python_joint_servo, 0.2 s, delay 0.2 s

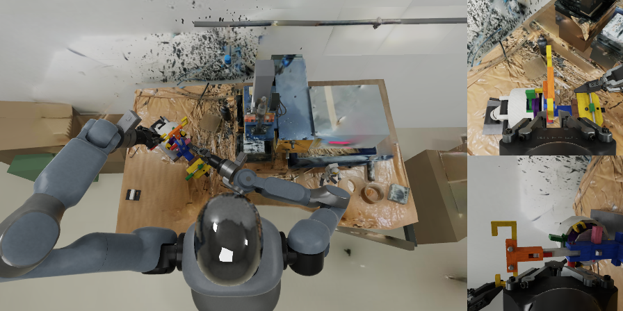R joints -24 58 -41 121 130 22 20, 426 180 257, 58 80 -16, -10 -12 -99, 0. L joints 58 59 -17 -117 -105 19 36, 419 271 352, 37 -32 -87, -73 -68 -5, 19. Camera -16 -15 1283, 36 1 -93, -1 -100 -1
right.servo_j([-0.412, 1.016, -0.708, 2.106, 2.273, 0.391, 0.344])
right.gripper.move(0.000)
left.servo_j([1.008, 1.024, -0.294, -2.047, -1.831, 0.330, 0.628])
left.gripper.move(0.019)

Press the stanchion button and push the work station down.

right.servo_j([-0.404, 1.039, -0.707, 2.081, 2.275, 0.389, 0.346])
left.servo_j([1.009, 1.025, -0.293, -2.047, -1.831, 0.328, 0.629])
left.gripper.move(0.020)
